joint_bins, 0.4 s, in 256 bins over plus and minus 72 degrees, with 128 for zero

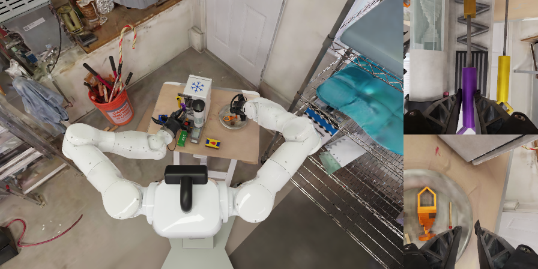R joints 16 -48 -53 -81 35 -2 13, 592 -214 93, 55 32 -77, 77 16 62, 15. L joints -10 -41 48 -123 98 32 -47, 488 55 215, 89 -43 -13, 43 90 -4, 16. Camera -152 -43 1199, 45 0 -89, 2 -100 0

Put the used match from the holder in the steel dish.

130 133 132 124 125 130 132 47 129 125 129 129 134 127 120 0
